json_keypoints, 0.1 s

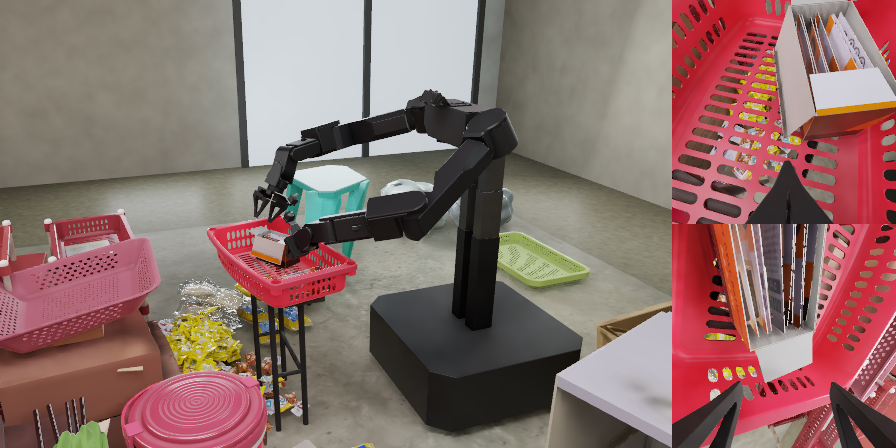R 605 -200 120, 47 18 -86, 74 45 50, 69. L 576 6 60, 32 -68 -66, -91 -42 -1, 0. Camera 1013 1695 797, -31 -89 -34, -94 33 0
{"right": {"points": [548.2, -221.6, 223.6, 572.1, -220.1, 97.9, 638.0, -180.5, 142.3]}, "left": {"points": [537.6, 87.3, 139.6, 567.0, 2.1, 59.8, 585.1, 10.5, 59.9]}}

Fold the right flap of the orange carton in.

{"right": {"points": [548.1, -221.5, 223.7, 571.6, -220.1, 97.8, 638.2, -180.2, 142.6]}, "left": {"points": [535.8, 87.2, 136.8, 564.5, 2.0, 56.8, 582.7, 10.4, 56.8]}}
